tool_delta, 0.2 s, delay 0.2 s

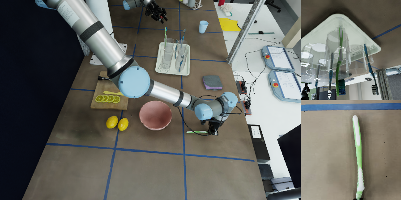R 369 967 439, -2 100 -8, 5 8 100, 6. L 119 771 1302, 64 47 -61, 72 -7 69, 42. Camera 985, 1 82 57, 100 -1 0

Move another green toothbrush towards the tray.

R506504471500500496494 L500500500500500500499
